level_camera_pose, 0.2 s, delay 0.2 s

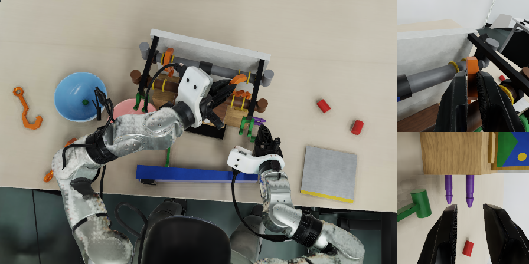R 151 862 228, -6 49 87, 14 -86 49, 24. L 61 672 273, 76 22 61, 65 -25 -72, 10. Camera 940, 0 97 26, 100 0 0
R538715307494549587514414549024 L515668318576522561565475428010

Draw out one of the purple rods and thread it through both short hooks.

R538715307494548587514414549024 L517666320573525564569474432000
